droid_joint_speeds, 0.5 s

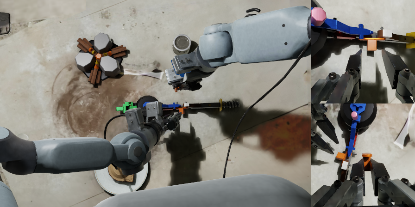R joints 20 63 -108 85 50 -15 -22, 381 -93 120, -6 27 -96, 99 17 -2, 10. L joints 22 -63 83 -87 -113 -20 -20, 309 -76 51, 38 -53 -75, -8 -83 55, 28. Camera 117 19 1204, 20 -3 -98, -14 -99 0

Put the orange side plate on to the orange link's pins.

[0.03, 0.06, -0.20, 0.08, -0.56, 0.22, 0.27, 1.00, 0.00, 0.00, 0.00, 0.00, 0.00, 0.00, 0.00, 0.72]
